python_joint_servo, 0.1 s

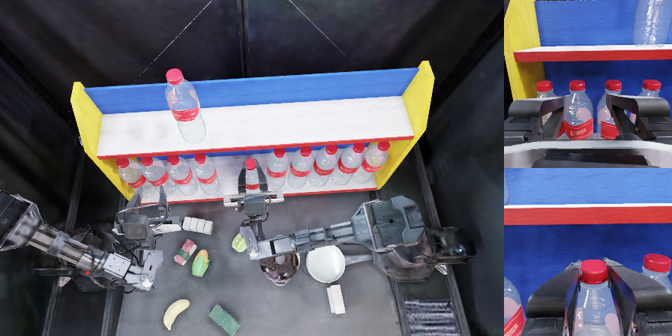R joints 4 27 1 -100 97 117, 183 -4 278, 98 4 21, 4 -100 1, 18. L joints -25 -11 43 74 112 -124, 114 247 286, 100 4 -1, 4 -100 -2, 45. Camera -169 -8 1038, 41 0 -91, -3 -100 -1
right.servo_j([0.071, 0.467, 0.024, -1.752, 1.699, 2.050])
right.gripper.move(0.018)
left.servo_j([-0.435, -0.199, 0.745, 1.297, 1.962, -2.161])
left.gripper.move(0.045)

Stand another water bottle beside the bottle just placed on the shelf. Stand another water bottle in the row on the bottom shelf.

right.servo_j([0.035, 0.415, 0.055, -1.796, 1.677, 2.075])
right.gripper.move(0.000)
